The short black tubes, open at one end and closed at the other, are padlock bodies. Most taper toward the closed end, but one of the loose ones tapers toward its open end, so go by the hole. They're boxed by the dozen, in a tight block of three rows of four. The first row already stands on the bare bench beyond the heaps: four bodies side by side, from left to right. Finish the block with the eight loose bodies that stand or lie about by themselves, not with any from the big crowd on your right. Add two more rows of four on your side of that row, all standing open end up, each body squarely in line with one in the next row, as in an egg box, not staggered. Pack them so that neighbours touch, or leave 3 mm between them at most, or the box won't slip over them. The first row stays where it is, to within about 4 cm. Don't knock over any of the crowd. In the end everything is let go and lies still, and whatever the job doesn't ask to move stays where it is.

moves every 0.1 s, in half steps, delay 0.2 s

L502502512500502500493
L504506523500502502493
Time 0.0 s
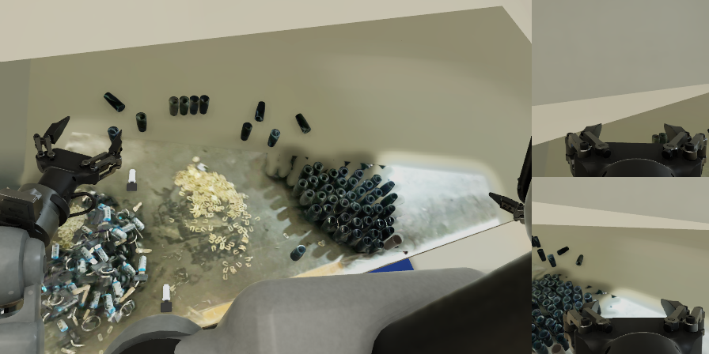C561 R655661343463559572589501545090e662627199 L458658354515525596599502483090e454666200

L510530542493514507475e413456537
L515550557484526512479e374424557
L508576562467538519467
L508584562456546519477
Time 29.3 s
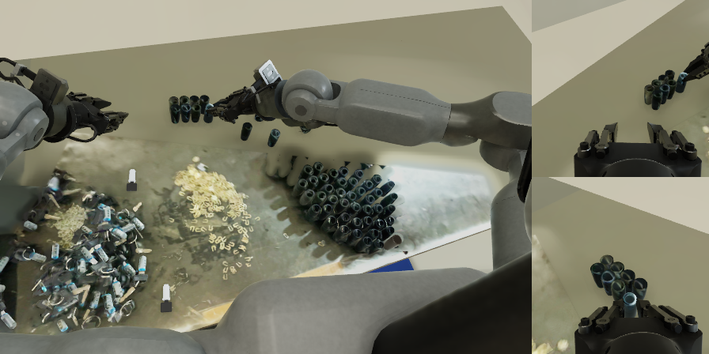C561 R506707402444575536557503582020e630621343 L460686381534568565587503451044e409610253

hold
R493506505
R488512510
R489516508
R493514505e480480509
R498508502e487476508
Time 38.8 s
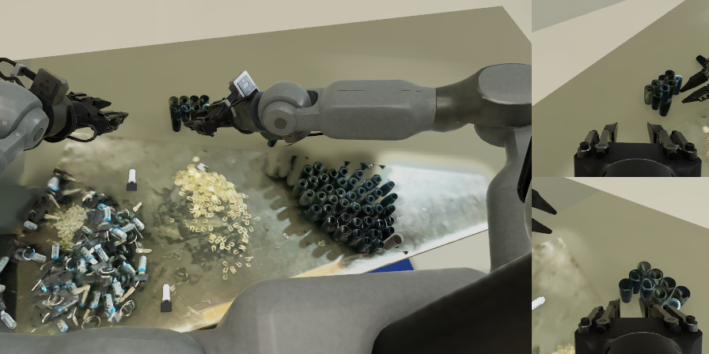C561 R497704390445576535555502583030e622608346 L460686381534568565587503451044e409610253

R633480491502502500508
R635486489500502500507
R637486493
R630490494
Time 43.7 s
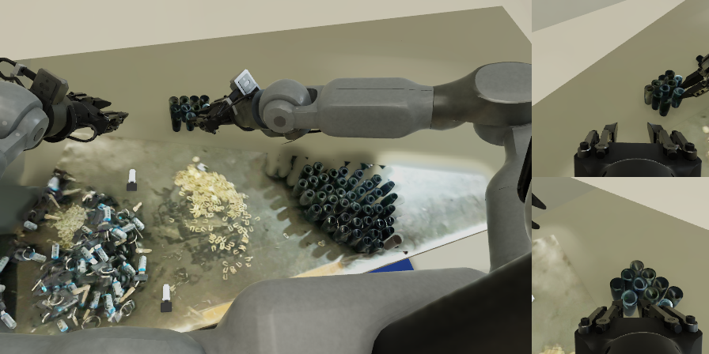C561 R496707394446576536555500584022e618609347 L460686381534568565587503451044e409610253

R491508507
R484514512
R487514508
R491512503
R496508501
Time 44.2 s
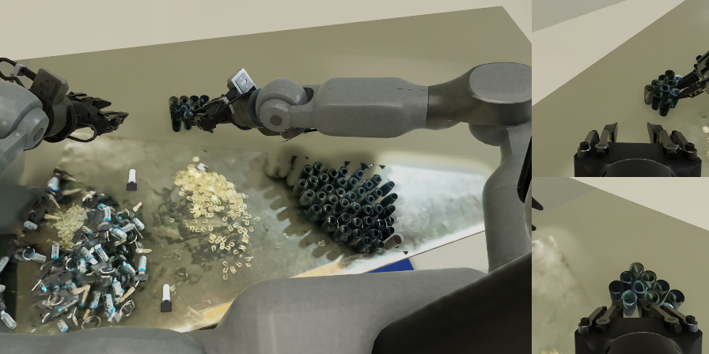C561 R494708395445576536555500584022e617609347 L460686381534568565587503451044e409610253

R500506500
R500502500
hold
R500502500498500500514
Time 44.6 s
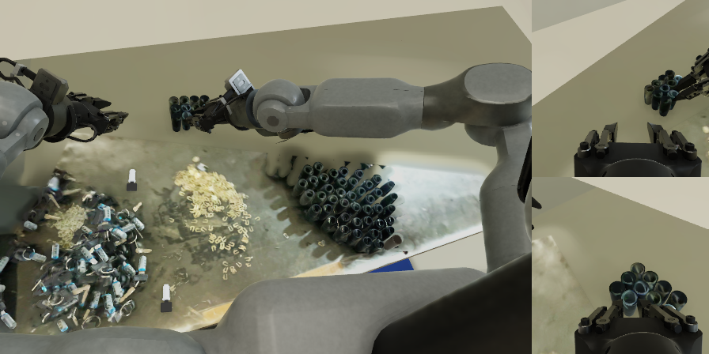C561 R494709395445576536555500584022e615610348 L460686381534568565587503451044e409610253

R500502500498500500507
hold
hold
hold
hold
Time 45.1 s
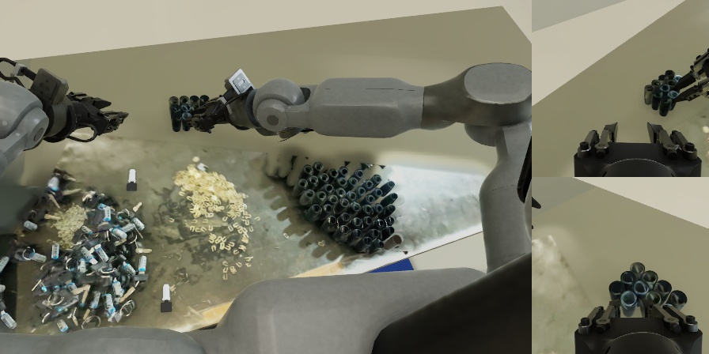C561 R494709395446576535555501584029e616610348 L460686381534568565587503451044e409610253

R509490495502498500500
R518480491
R540472492518478489500
R555470497532458477500
R561476502540442466500
R558482507543434460500
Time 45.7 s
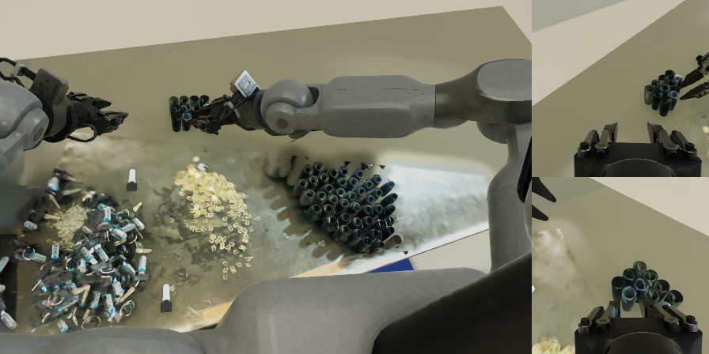C561 R498706393445576535544491589029e618605347 L460686381534568565587503451044e409610253

R555488511540432454506
R547492508538432449506
R544490513537434445509
R544492513534436441506
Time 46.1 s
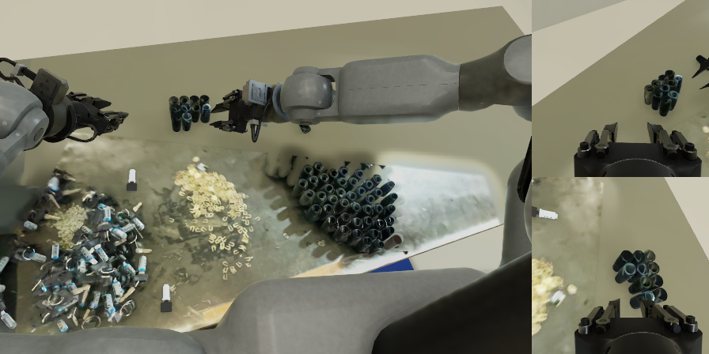C561 R509704393452582532491459591031e617588345 L460686381534568565587503451044e409610253

R542492515534438437507e424440482
R542494515535440435505e424458482
R537498510531446434505
R537498510533448430500
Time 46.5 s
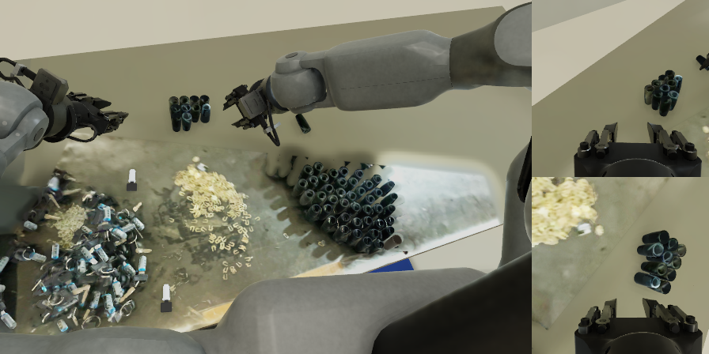C561 R520703396475590536435457562040e603574341 L460686381534568565587503451044e409610253

R543500513533450432500e460526508
R546510505528456438500e494556525
R552524504514474464500
R554532507502490486500
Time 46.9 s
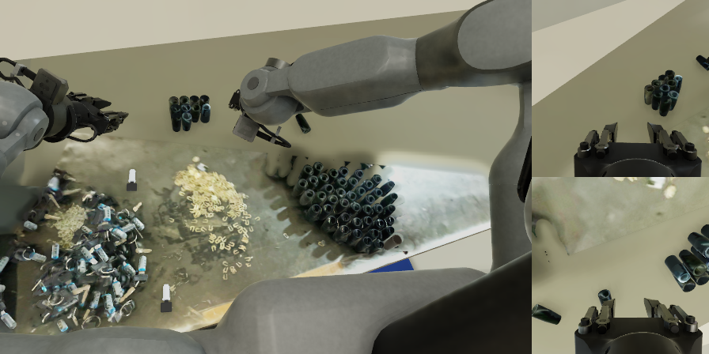C561 R531702401504584555404489524043e591572340 L460686381534568565587503451044e409610253

R546524517e544534517
R524524514e545546521
R506520501
R502508500
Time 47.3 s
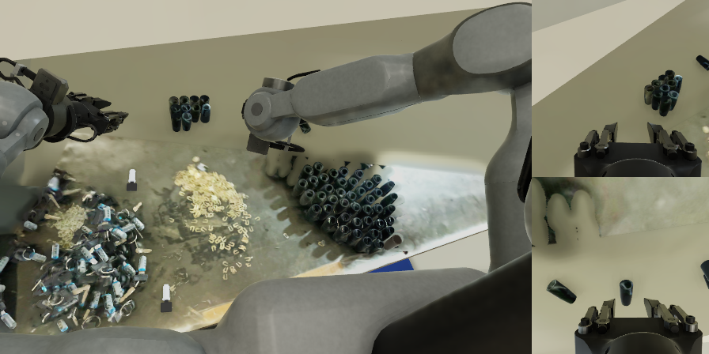C561 R539706403510580559401501515043e594579343 L460686381534568565587503451044e409610253

hold
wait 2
R502512511
R505526519
R508540526e522556516
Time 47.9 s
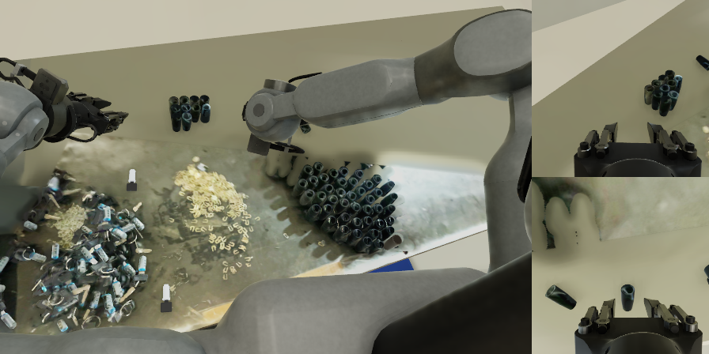C561 R539708404509581558401500516043e597583345 L460686381534568565587503451044e409610253

R508546528e527568519
R507542517
R504526511
R501510506500500502460
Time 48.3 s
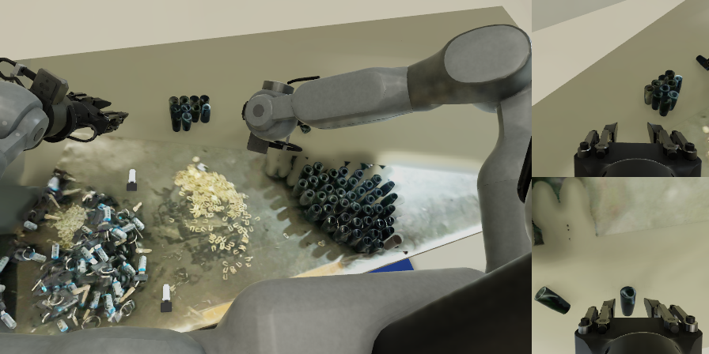C561 R540715409509580559401500516043e600591347 L460686381534568565587503451044e409610253

R500504502500500500460e514516502
R500502500500500500468e512514502
R498502498500500502479
R500502498500500502479
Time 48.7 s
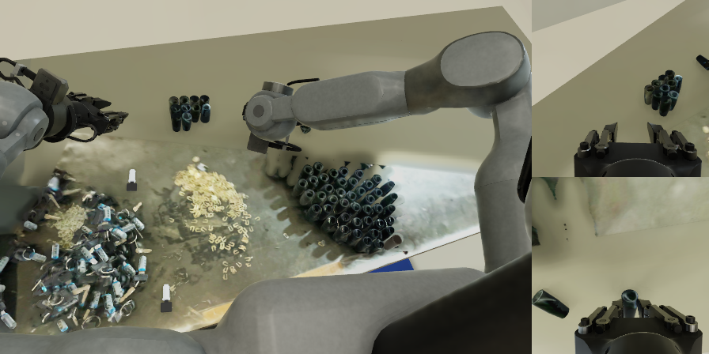C561 R541717410510580559401500516022e601595347 L460686381534568565587503451044e409610253

R500502498500500500479
hold
hold
hold
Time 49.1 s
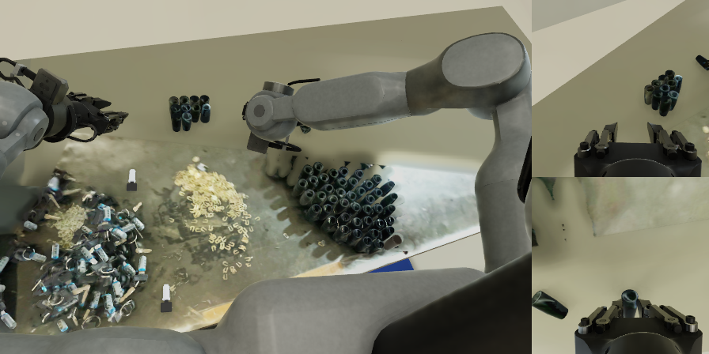C561 R541717410509580559401499516022e602595348 L460686381534568565587503451044e409610253

hold
R500488498498500502490
R498474498
R487454494478508521490
R475440490461514538490e598502493
R475434504455528556490e619524491
R478452500449536565490
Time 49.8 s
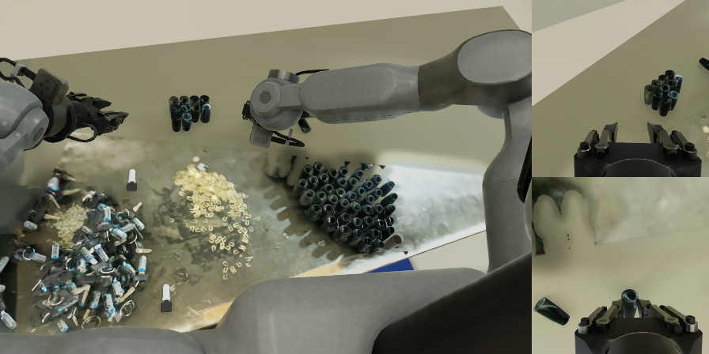C561 R538713406503588547402494518022e608594347 L460686381534568565587503451044e409610253

R476466498451542567490
R478472499453548565490
R475480494455552564490
R477484494458556560490
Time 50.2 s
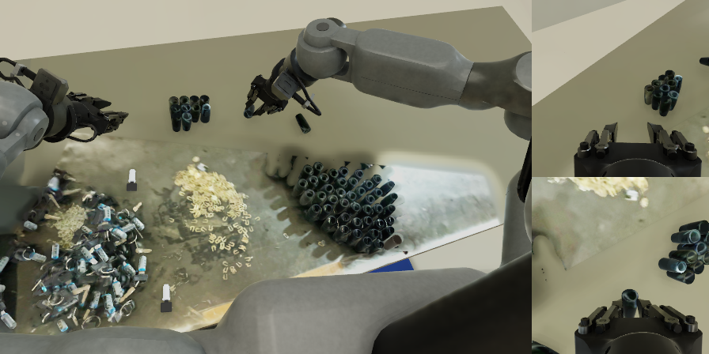C561 R530705402469594517420465548022e628602344 L460686381534568565587503451044e409610253

R475490490461562557490
R474494486461566553490
R471498479462568549490
R471500479465572543490
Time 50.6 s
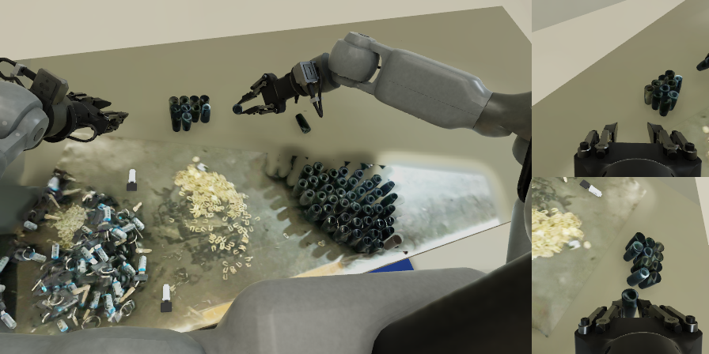C561 R523701400437577511466460585022e642616339 L460686381534568565587503451044e409610253

R468502475464574535490
R464504470463574531490
R448508471470564524490
R436516468473552516490
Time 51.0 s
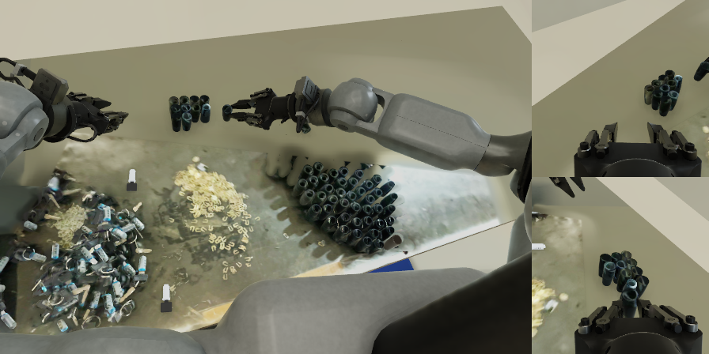C561 R516701397428562532527482595022e650632331 L460686381534568565587503451044e409610253

R429522477484526510490
R433524489495504505490e445510528
R462520510e463486529
R481512517
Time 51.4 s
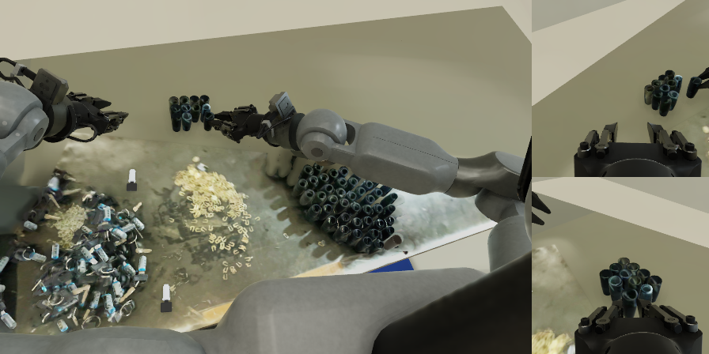C561 R505705393434561543555500583022e643645330 L460686381534568565587503451044e409610253

R492502515
R497498508
R499496506
R499496506
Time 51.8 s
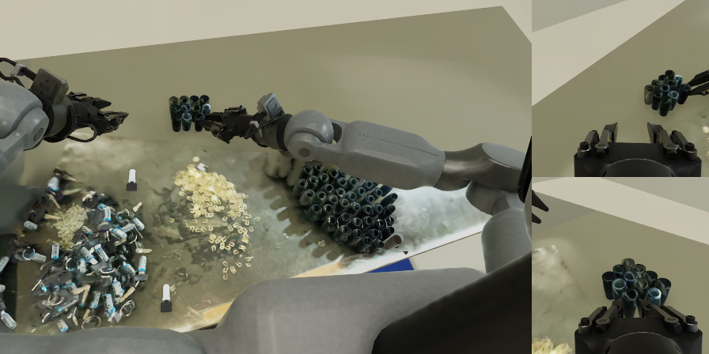C561 R502708394434561543555500584022e638644333 L460686381534568565587503451044e409610253

R499496506
R501496506
R501496504
R499498504
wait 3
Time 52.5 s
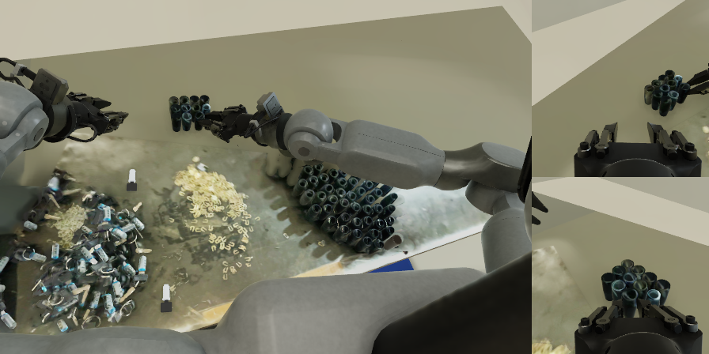C561 R501707395434561544555500583022e638644333 L460686381534568565587503451044e409610253

hold
R495504503
R491510509498500498490
R491514507
R493512503
R496508499e494484509
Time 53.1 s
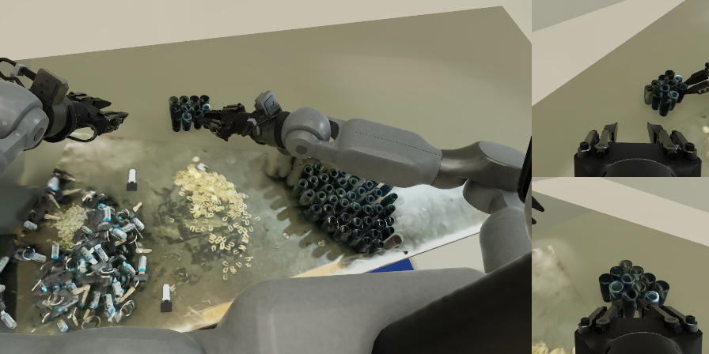C561 R500708396434561544555500583022e637644334 L460686381534568565587503451044e409610253

R498506498e499484508
hold
hold
hold
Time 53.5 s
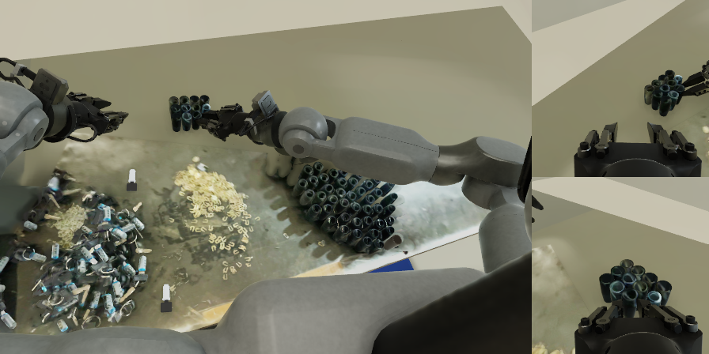C561 R500709397434562543555500583022e635642335 L460686381534568565587503451044e409610253

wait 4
R500500500500500500514
R500500500500500500507
R500500500500500500505
hold
hold
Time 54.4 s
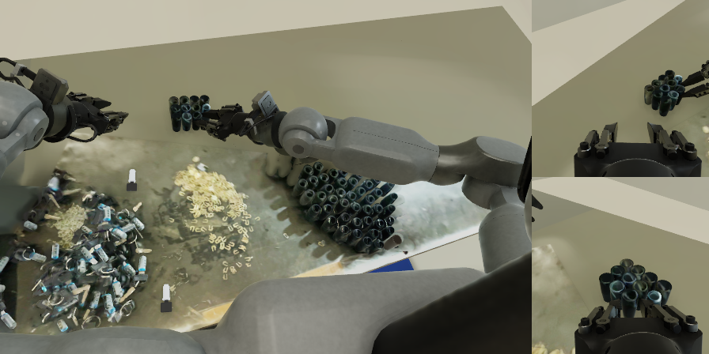C561 R500710396434562543555500583029e636642335 L460686381534568565587503451044e409610253

hold
R511492494
R520482489
R553468486519490493500
R577456488538478488500
R589470490552464478500e582426479
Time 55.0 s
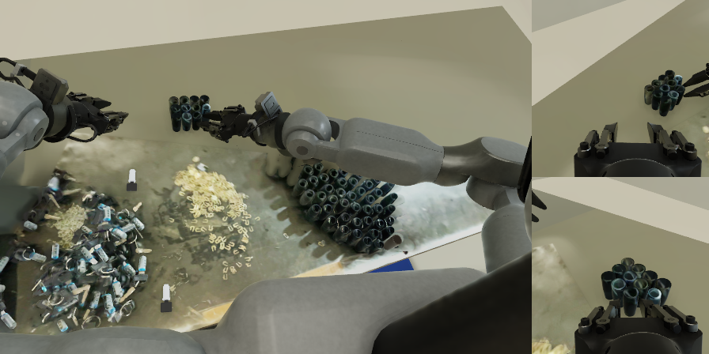C561 R502707395434561544554497584028e639640334 L460686381534568565587503451044e409610253

R587482498564454470500e572422479
R581490501565448464507
R577494502559446459507
R574494506556444454508
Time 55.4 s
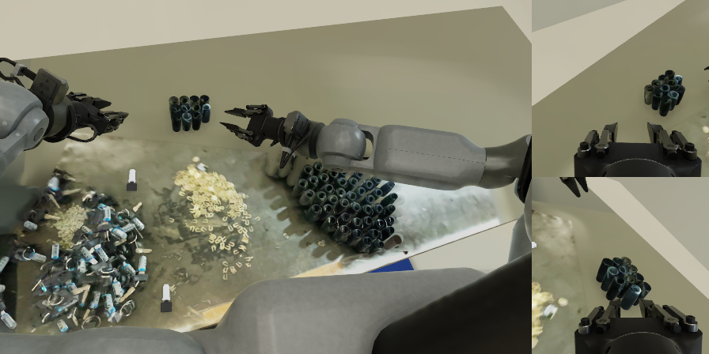C561 R516701393430553547524455586029e652628331 L460686381534568565587503451044e409610253

R572492507554444452505
R573492512553446448506
R571494513549446445500
R565492512548446441505
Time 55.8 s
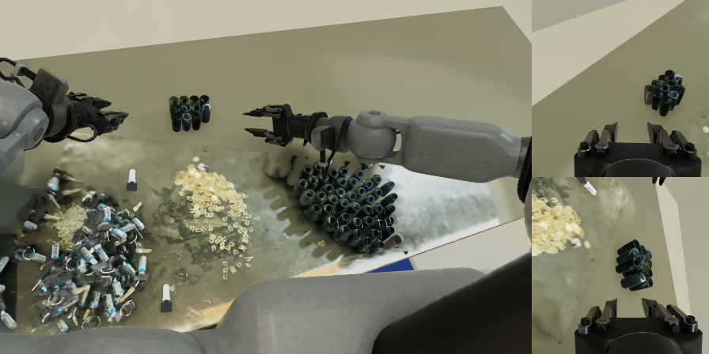C561 R529701392429559539470425559038e658613328 L460686381534568565587503451044e409610253

R565492514548448439500
R556492507547450437500
R554494503545452434500
R553496500545452434500
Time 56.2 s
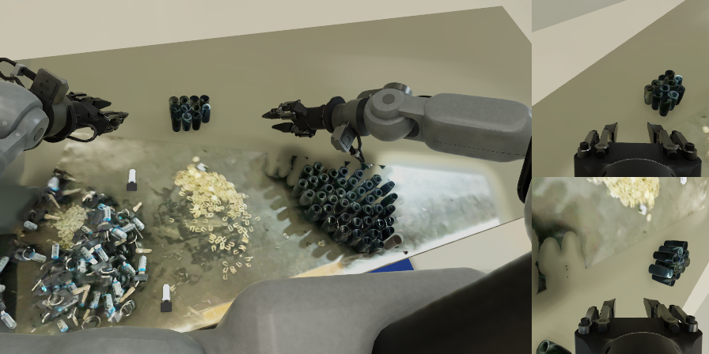C561 R544701395444574537424436512043e658599328 L460686381534568565587503451044e409610253

R556498503545452432500
R577508500537462443500
R591512502532470454500e513478484
R592526505516486476500e534504475
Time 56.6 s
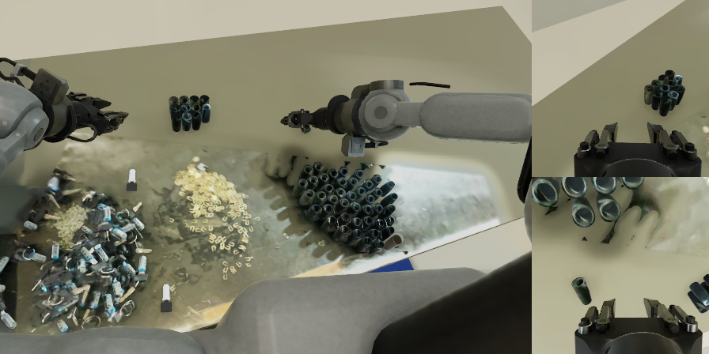C561 R557701396468581548407482469043e652587329 L460686381534568565587503451044e409610253

R576532506
R549530510
R524526514
R505516505
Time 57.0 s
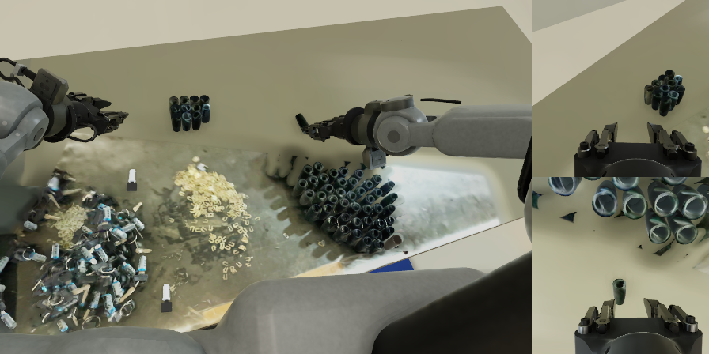C561 R572705398475580554409499458043e656585326 L460686381534568565587503451044e409610253

R502508500
hold
hold
R497514508
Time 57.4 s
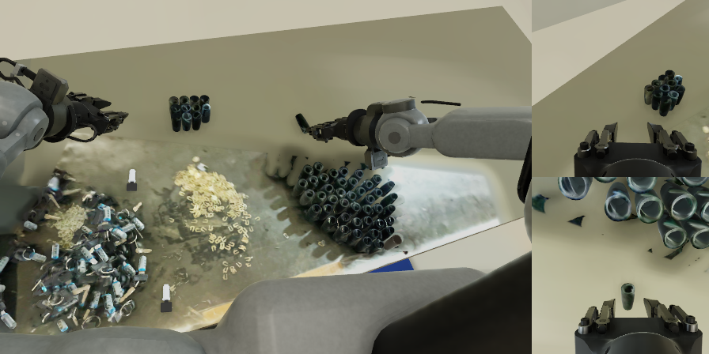C561 R574707399475580554409499459043e656587327 L460686381534568565587503451044e409610253

R493528517
R488540522
R486544526
R489536518498500498500
R492524513
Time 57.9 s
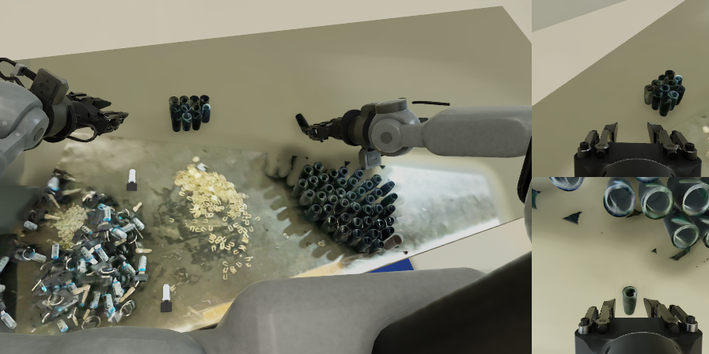C561 R572713402475580554409499459043e653589330 L460686381534568565587503451044e409610253

R493508507500500500460
R498502502500500500460
R498500500500500500468
R498500500500500500479
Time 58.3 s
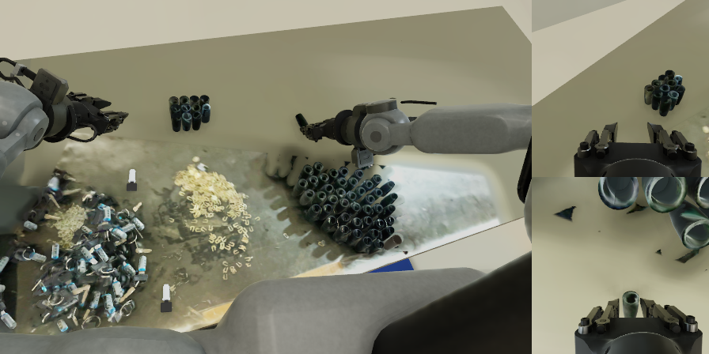C561 R571717405476581554409500460027e650592333 L460686381534568565587503451044e409610253

R498500500500500500479
R498500500500500500479
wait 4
R498484500
R494468499
R456450495491506509490
R423444488479512517490
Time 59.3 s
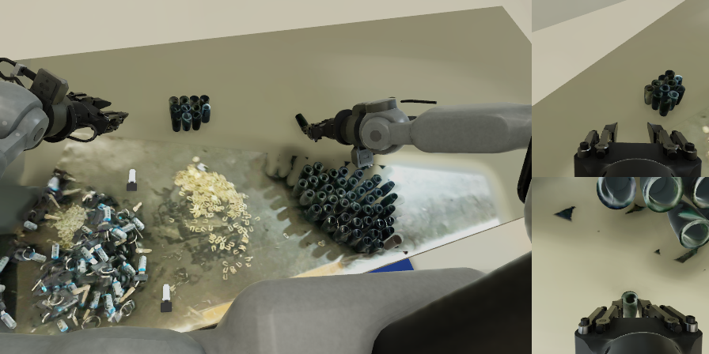C561 R571716404476581553409500459022e649591333 L460686381534568565587503451044e409610253

R414452492458524534490
R426466496438538547490
R446476510435548550490
R454484511437550551490
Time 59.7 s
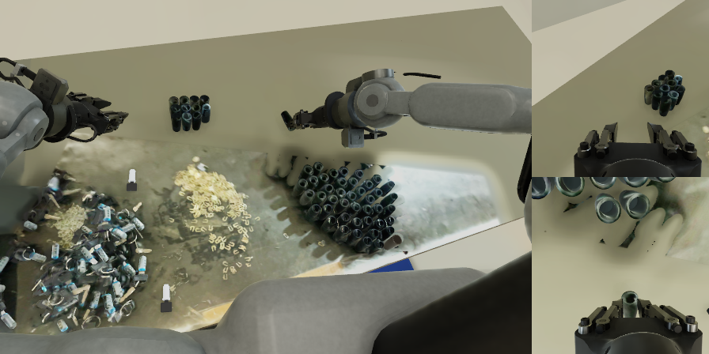C561 R557708399468588535406475476022e648590333 L460686381534568565587503451044e409610253

R459492506439554551490
R461496506439560551490
R464500500440562547490
R464502498442564545490
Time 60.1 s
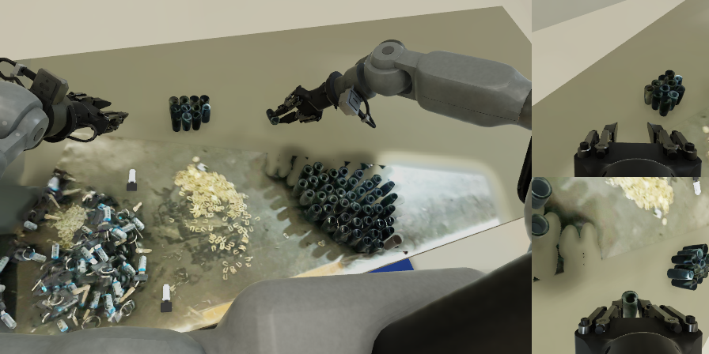C561 R545704399442581510424442530022e648598335 L460686381534568565587503451044e409610253

R462500496445568542490
R463502492445572540490
R458500485448574536490e537558471
R458502483448576532490e530556474
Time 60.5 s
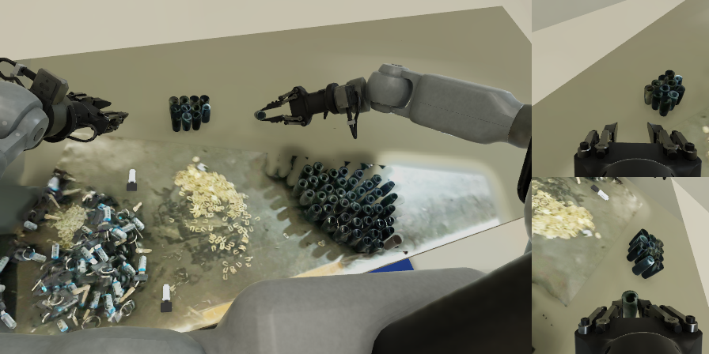C561 R536703399424563514473448581022e652609333 L460686381534568565587503451044e409610253

R451498478449576528490
R447500477448578522490
R425498474457564515490
R401498470466550511490
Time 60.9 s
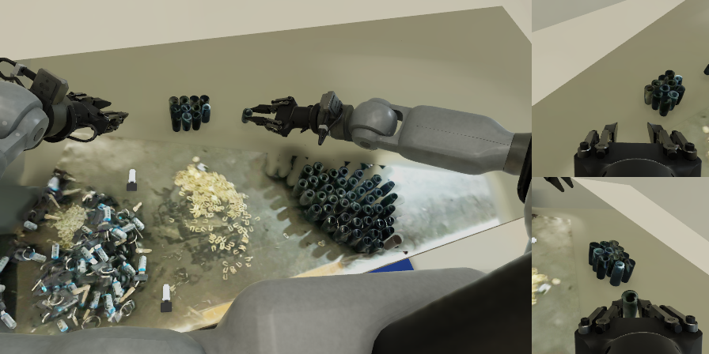C561 R528704399427556539535483592022e655619330 L460686381534568565587503451044e409610253

R401504476481524507490
R406510479495502503490
R447518500
R471518504
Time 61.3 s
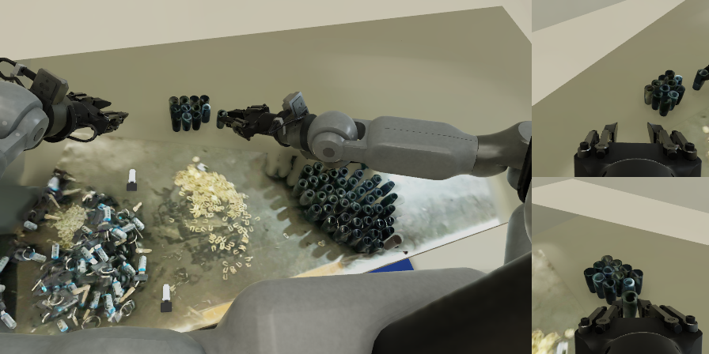C561 R512704396436560548562503578022e645627335 L460686381534568565587503451044e409610253

R491510505
R498504502
hold
hold
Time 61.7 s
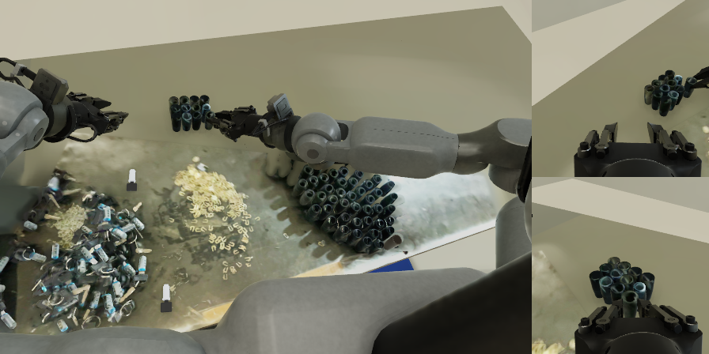C561 R507707396436560548562504578022e639629338 L460686381534568565587503451044e409610253

hold
R495508505495500491490
R488516510488500484490
R484506514494500489490
R488502510
R495504503
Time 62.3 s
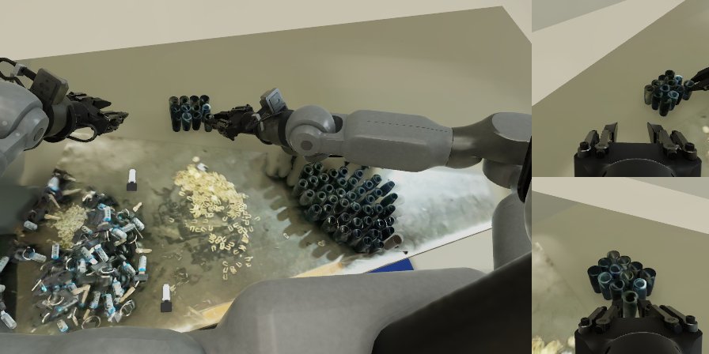C561 R506709397440567545562503578022e636628340 L460686381534568565587503451044e409610253

hold
hold
hold
hold
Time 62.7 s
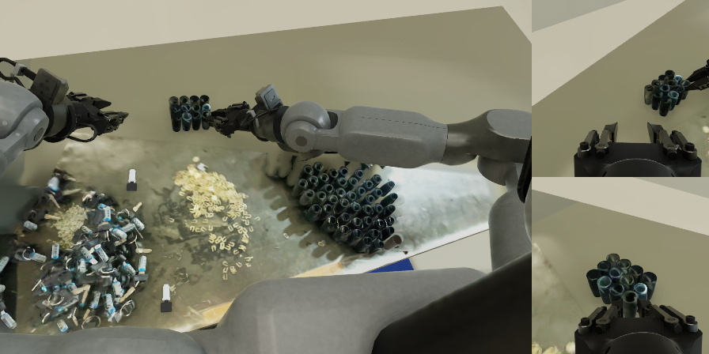C561 R505709398441567545562502578022e634628341 L460686381534568565587503451044e409610253

R502502498498500500514
R502502498498500500507
R500502500498500500505
hold
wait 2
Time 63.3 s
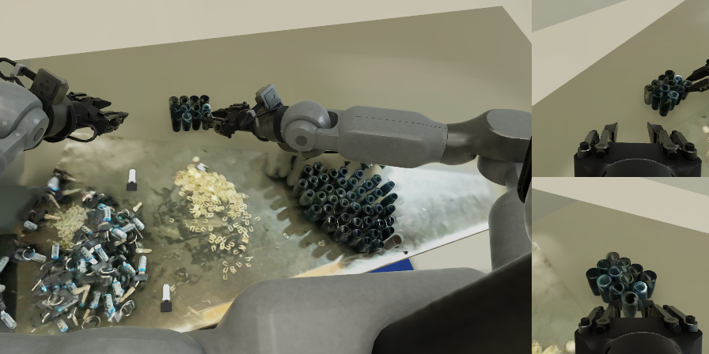C561 R505710398441568544562503578029e634628341 L460686381534568565587503451044e409610253

R507488493
R516478486
R536452475502500500505
R552430468502500500505
R551424472502502500514
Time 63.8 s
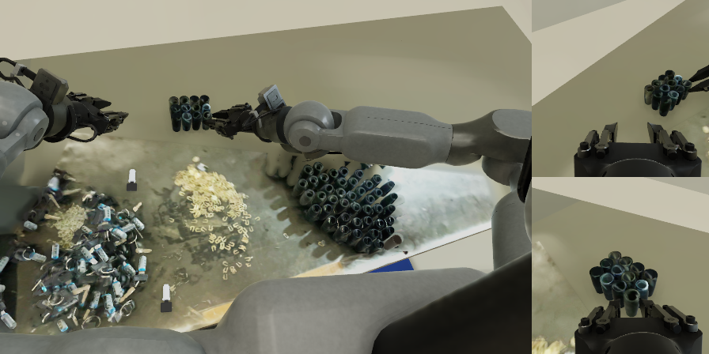C561 R507707395441568544562503579029e637626340 L460686381534568565587503451044e409610253

R546428479502502500512
R531448485500500500508
R521464493e522466491
R512482500e511474498
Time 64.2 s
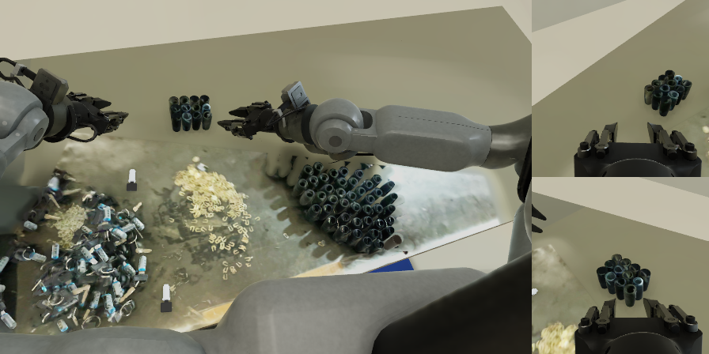C561 R515695389441568544562503579042e647620336 L460686381534568565587503451044e409610253

R506494501
hold
hold
hold
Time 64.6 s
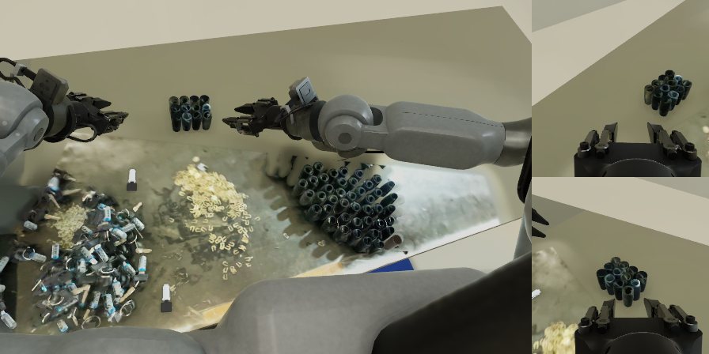C561 R517692389441568544562503579043e649616335 L460686381534568565587503451044e409610253

R498502510502500502490
R495506521502498502490
R492530537501478506469
R488546549502458511474
